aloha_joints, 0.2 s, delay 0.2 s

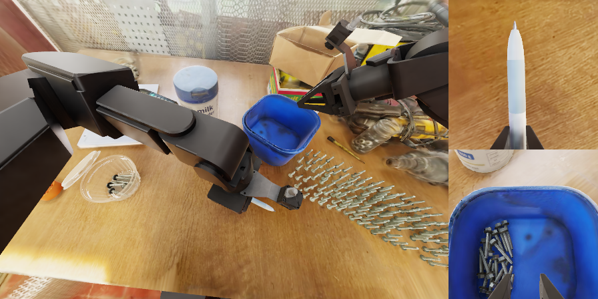R joints -58 57 54 -127 -78 -12 65, 495 -149 191, 41 52 -75, 78 -62 0, 20. L joints 72 -20 -95 133 67 -1 -75, 299 -17 87, -8 -30 -95, -91 40 -5, 10. Torso joints 124. Base. Camera 218 26 410, 52 2 -85, 6 -100 1
[1.263, -0.352, -1.658, 2.324, 1.178, -0.014, -1.314, 0.10, -1.014, 0.993, 0.949, -2.220, -1.358, -0.208, 1.137, 0.20, 0.124, 0.000, 0.000, 0.000]

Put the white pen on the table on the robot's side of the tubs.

[1.262, -0.213, -1.742, 2.267, 1.180, 0.086, -1.270, 0.00, -1.014, 0.993, 0.949, -2.220, -1.358, -0.208, 1.137, 0.20, 0.124, 0.000, 0.000, -0.002]
